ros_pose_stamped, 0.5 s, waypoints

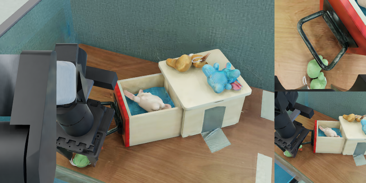R 209 76 25, 36 2 -93, 7 -100 0, 49. Camera -181 -201 652, 67 27 -69, 38 -93 0
pose: {position: {x: 0.2095, y: 0.0763, z: 0.0248}, orientation: {x: -0.983, y: -0.033, z: -0.183, w: 0.005}}
gripper: {position: 0.0488}

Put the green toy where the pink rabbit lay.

pose: {position: {x: 0.2115, y: 0.0771, z: 0.0213}, orientation: {x: -0.983, y: -0.034, z: -0.181, w: 0.004}}
gripper: {position: 0.0364}
